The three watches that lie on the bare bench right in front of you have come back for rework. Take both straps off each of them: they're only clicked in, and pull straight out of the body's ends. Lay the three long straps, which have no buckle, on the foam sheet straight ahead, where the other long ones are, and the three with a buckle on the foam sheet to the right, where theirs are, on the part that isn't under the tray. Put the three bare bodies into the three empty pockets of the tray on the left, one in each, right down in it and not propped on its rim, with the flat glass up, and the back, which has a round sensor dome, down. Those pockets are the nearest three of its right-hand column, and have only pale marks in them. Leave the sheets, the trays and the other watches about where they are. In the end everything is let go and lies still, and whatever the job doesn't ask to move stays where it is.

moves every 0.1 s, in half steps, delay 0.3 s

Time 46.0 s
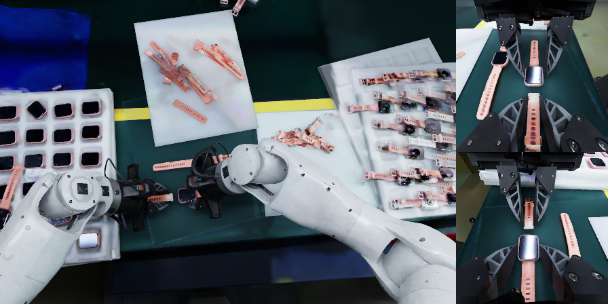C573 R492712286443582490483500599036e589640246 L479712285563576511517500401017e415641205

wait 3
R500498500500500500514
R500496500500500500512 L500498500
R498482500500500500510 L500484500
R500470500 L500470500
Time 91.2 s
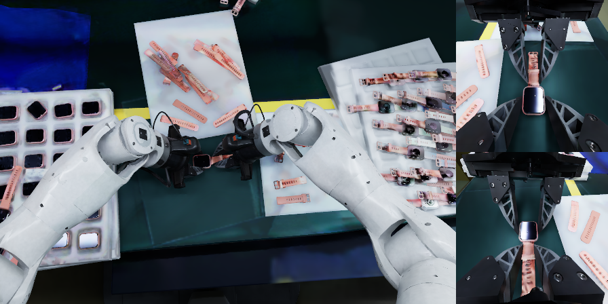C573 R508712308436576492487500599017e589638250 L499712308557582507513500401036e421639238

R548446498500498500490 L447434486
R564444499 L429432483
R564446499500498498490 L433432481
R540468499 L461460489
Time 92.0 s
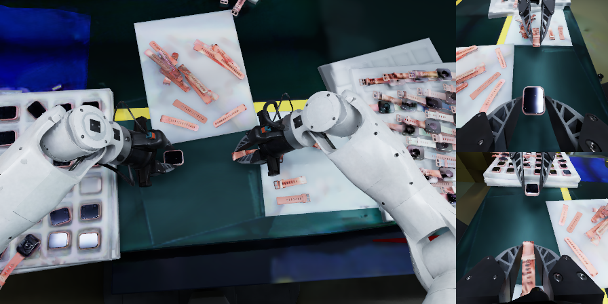C573 R521698307437577490485501599017e600631247 L483694304557582508513500401036e406631232

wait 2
L486504497e496498494
L454512492498500496490e486496475
L409520485498498496490e475490454
L368526474496494498490e467482437
L348524462e463474431
L341520456500498502490e465466433
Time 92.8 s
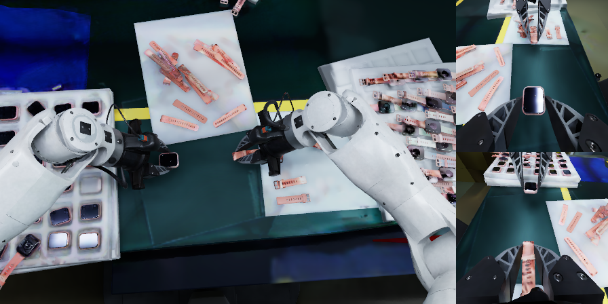C573 R522698307437577490485501599017e600631247 L475696302559581507512500401036e404629227

L351512452502502504490e468464441
L379504459500502506490e475468456
L424500472500502506490e486478475
L469500490e493490489
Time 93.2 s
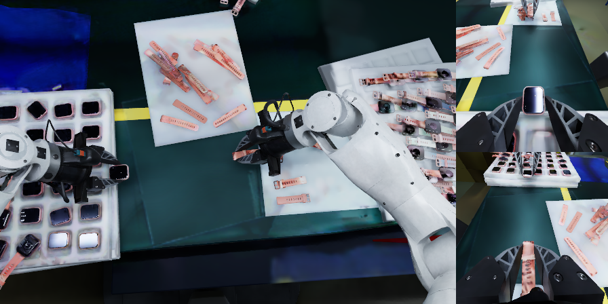C573 R522698307437577490485501599017e600631247 L448699295559580507512500401036e398625216

L492500497
hold
hold
hold
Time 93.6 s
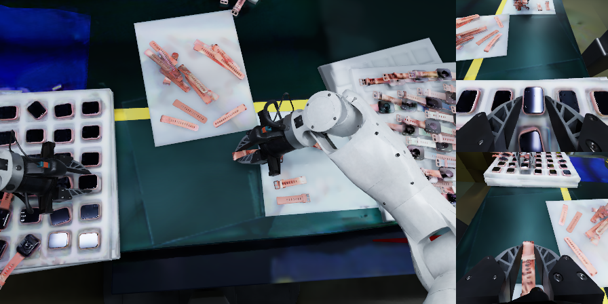C573 R522698307437577490485501599017e600631246 L435699290557582506511500401036e395621211

R514506499e504500494
R548524498500498500490e511498487
R591548491500494500490e518496477
R618560481498494498490e522494474
R614556475498496496490e522494474
R582540478e515496481
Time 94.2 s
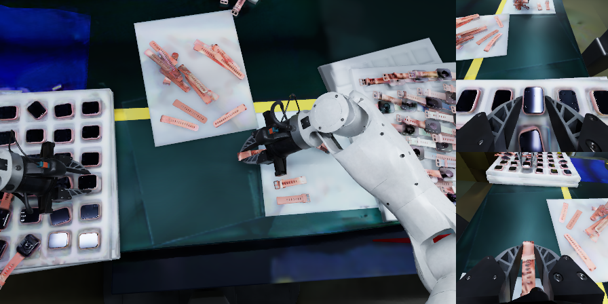C573 R530701307436576489481499598017e602631245 L435699290557582506511500401036e395620211

R539520487e507498492
R510508495
R502504498
R502504498
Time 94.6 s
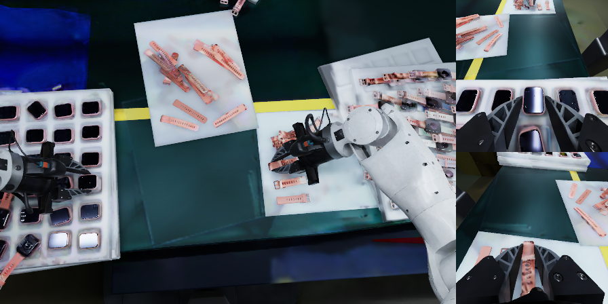C573 R546709304437577487479499598017e605630241 L435699290557582506511500401036e395620211

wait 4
L500504500
L498506500
R498502500 L500508500
R498504500 L502508502
L504508502
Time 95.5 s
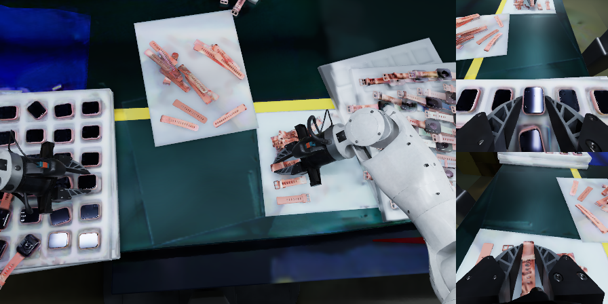C573 R546709303437577487480500598017e605630241 L434700290557582506511500401036e395621211

L502506502
R500504500 L502506500
R500506500 L502508500
R498506500e501494510 L504508500
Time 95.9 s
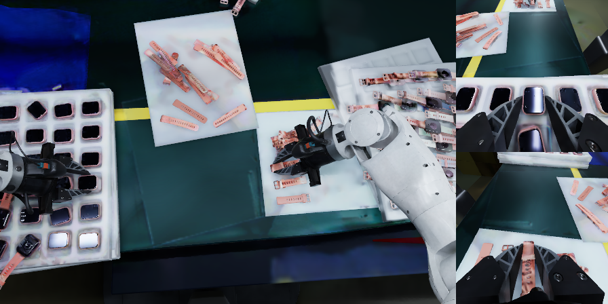C573 R546709303437577487480500598017e605630241 L434701290557582506511500401036e395621212

R498504500e501492510 L504506500
R506500504 L504506502
R506500506 L502506502
R504504504 L502506502e498496506
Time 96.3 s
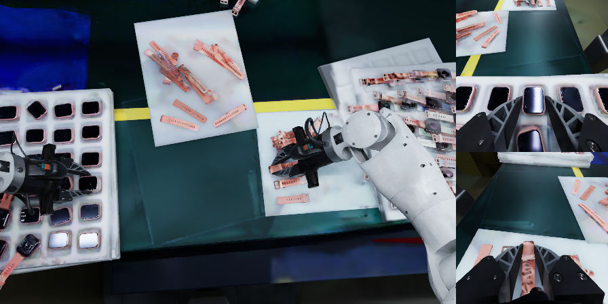C573 R545711302437577487479500598017e605630241 L434702290557582506511500401036e396622212

R502504504 L502506502e498496506
L500506500
hold
hold
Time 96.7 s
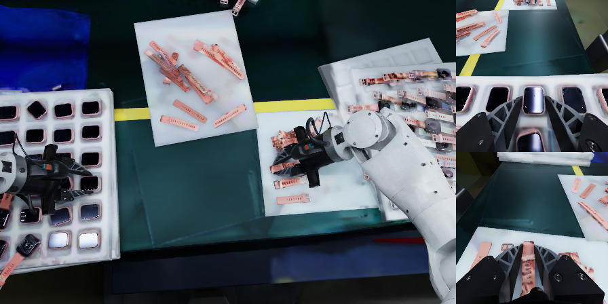C573 R546712303437577487480500598017e605629242 L435703290557582506511500401036e396622212

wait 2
R500500500500498500515 L502500500500500500514
R500498500500498500515 L502498500500500500508
R500484500498500500512 L502484500500500500506
R500470500 L500470500
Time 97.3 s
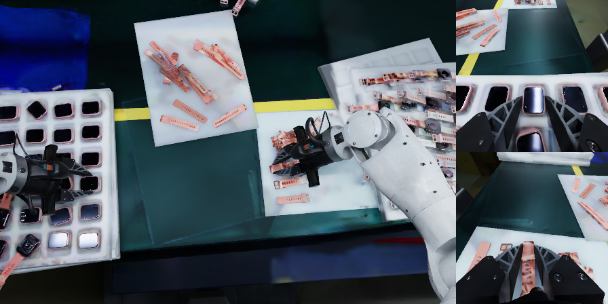C573 R546712303437577487479500598019e605629242 L434704291557582506511500401037e396621212

R520450498 L481450492
R541436491 L463438485
R555434486 L453434482
R557436484 L453436480
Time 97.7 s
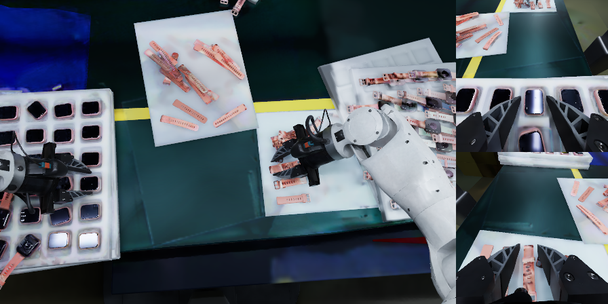C573 R546706303437576486479500598031e607627241 L434698290557582506511500401044e394618211

R539464489 L471464488
R519490493e514478495 L490490493
R502502494e506488500 L502500496
R504498500
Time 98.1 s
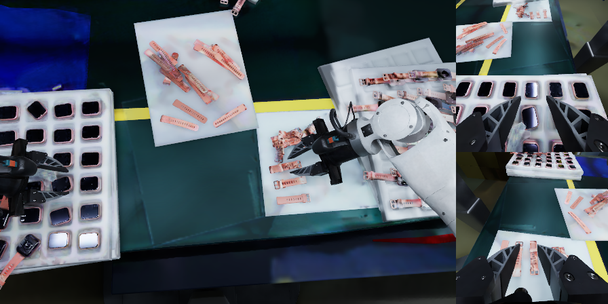C573 R554695301437576487479500598031e613621238 L426687288557582507511500401044e389608209

R504496502
R504498500
hold
hold
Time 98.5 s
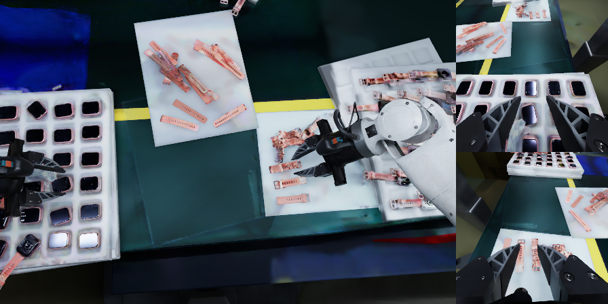C573 R555694301437577486479501598031e615618237 L426687287557582506511500401044e389607208

hold
hold
hold
hold
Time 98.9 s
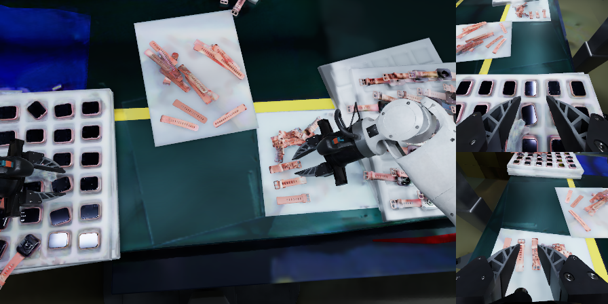C573 R555694301437577486479501598031e615618237 L426687287557582506511500401044e389607208

hold
hold
hold
hold
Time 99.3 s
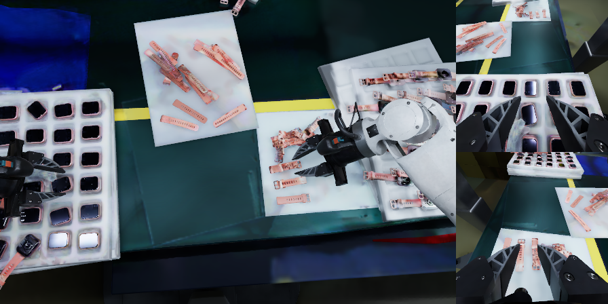C573 R555694301437577486479501598031e615618237 L426687287557582506511500401044e389607208

hold
hold
hold
hold
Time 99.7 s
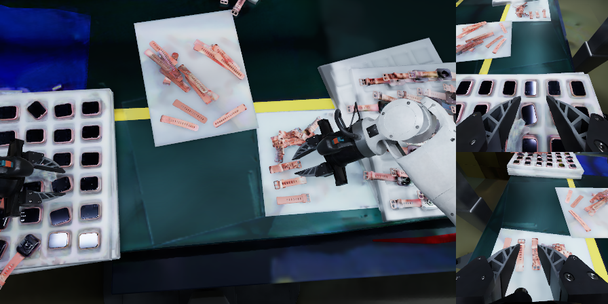C573 R555694301437577486479501598031e615618237 L426687287557582506511500401044e389607208

done
